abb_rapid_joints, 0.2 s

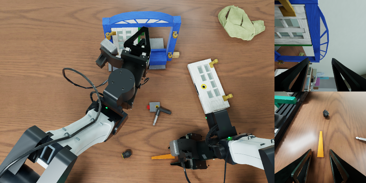R joints 17 92 17 -2 -49 -74, 148 -76 14, -7 77 -64, 100 9 0, 43. L joints -36 96 43 55 -17 -90, 422 19 250, 95 -30 1, -1 -1 100, 56. Camera 34 36 901, 34 0 -94, 0 -100 0
T_ROB_R: MoveAbsJ [16.7,92.1,17.0,-2.3,-49.4,-73.7], vmax, fine, tool0;
T_ROB_R: g_MoveTo 43.0;
T_ROB_L: MoveAbsJ [-35.7,96.5,42.6,54.7,-16.9,-89.9], vmax, fine, tool0;
T_ROB_L: g_MoveTo 55.8;

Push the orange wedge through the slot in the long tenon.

T_ROB_R: MoveAbsJ [16.7,92.1,17.0,-2.2,-49.0,-73.8], vmax, fine, tool0;
T_ROB_R: g_MoveTo 0.0;
T_ROB_L: g_MoveTo 55.5;
